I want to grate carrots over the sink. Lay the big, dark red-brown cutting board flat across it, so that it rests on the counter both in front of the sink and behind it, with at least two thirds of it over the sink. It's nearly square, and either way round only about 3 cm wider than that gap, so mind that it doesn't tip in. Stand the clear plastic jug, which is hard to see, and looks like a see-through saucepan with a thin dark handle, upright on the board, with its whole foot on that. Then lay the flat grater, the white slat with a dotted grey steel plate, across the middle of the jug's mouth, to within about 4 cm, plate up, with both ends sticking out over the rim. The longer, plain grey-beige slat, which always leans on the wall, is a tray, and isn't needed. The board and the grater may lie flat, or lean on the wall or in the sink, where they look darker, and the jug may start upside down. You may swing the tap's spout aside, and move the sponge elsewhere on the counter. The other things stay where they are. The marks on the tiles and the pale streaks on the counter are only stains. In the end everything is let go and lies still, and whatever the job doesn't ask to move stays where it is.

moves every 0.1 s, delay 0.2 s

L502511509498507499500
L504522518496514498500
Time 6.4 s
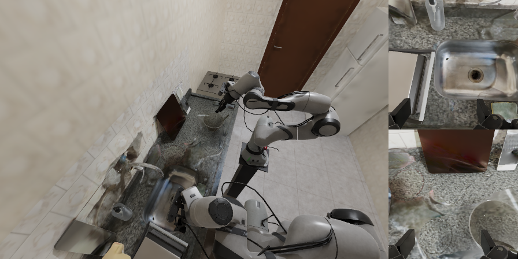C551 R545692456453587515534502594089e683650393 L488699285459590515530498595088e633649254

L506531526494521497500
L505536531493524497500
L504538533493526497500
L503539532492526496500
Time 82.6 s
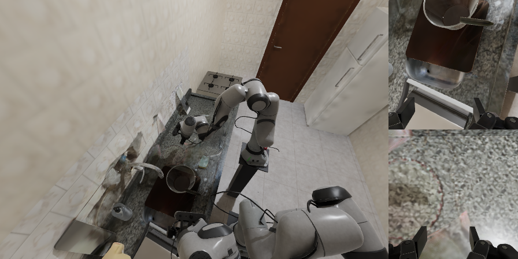C551 R481762433481594527542483589061e588630419 L491713272480592534597523496080e623637269

R498508539514511505508
R496507536513510504506
R494507538514511504500
R492507541515511504500
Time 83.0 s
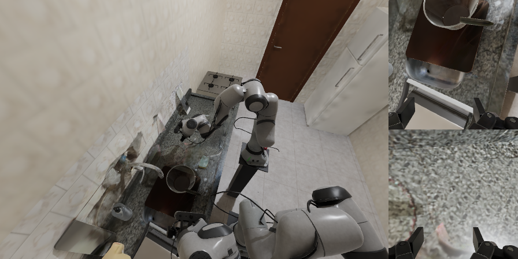C551 R483763446481589541553474581069e586631419 L491713272480592534597523496080e623637269

R491507537514510504500
R491508539514510504500
R491508542515511505500
R491507538514510504500
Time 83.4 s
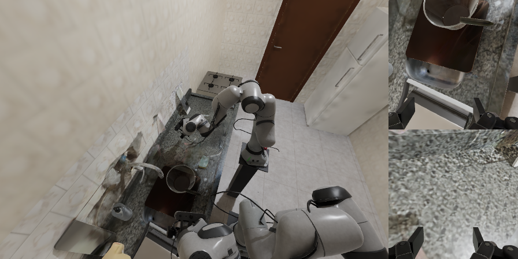C551 R483765458484582555564466569069e582633419 L491713272480592534597523496080e623637269

R491508539515510504500
R490509541515510505500
R490508537514509504500
R490509539515509504500
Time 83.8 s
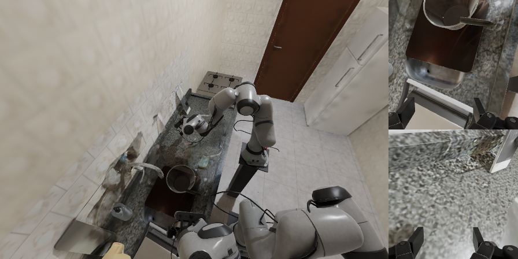C551 R484766471489573567573460556069e576636418 L491713272480592534597523496080e623637269

R490509542516510504500
R490509538514509504500
R490511540515509504500
R490511542516510504500
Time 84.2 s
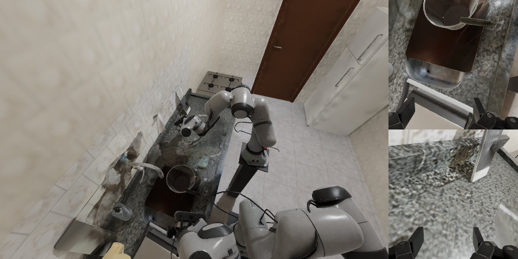C551 R484767483495563578581457540069e570642418 L491713272480592534597523496080e623637269

R490510538515508504500
R489511540515509504500
R489511543516509504500
R489511539514508504500
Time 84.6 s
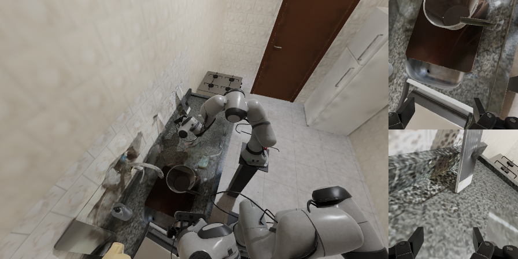C551 R484769494502553585586455526069e564648417 L491713272480592534597523496080e623637269

R489512541515509504500
R490513540514509503500
R491513538513509503500
R492514526509507502500
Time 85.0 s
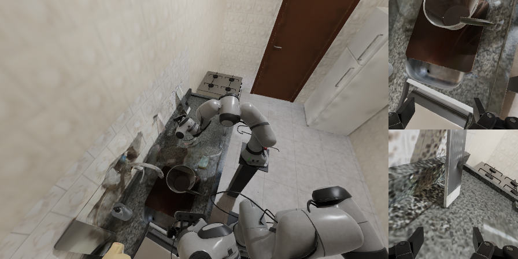C551 R484769508510539592590457508069e556658418 L491713272480592534597523496080e623637269

R493514523507506502500
R494513520506506502500
R495512520506506502500
R495512519505505502500
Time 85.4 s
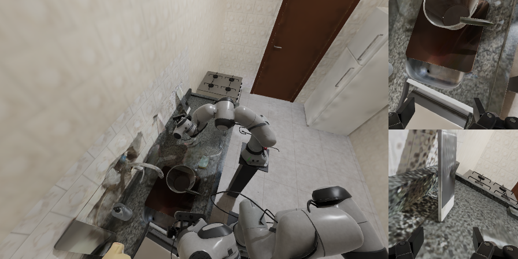C551 R483770516516529594591459497069e551667419 L491713272480592534597523496080e623637269

R496513516504504501500
R496513514503504501500
R497513512502504501500
R497512512502504501500
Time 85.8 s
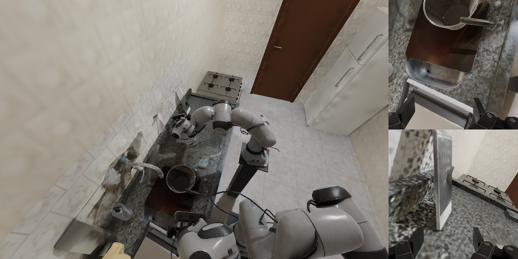C551 R482771521520524595592461491069e549672419 L491713272480592534597523496080e623637269

R498512512502503501500
R498512510501503500500
R499512507
R499511505
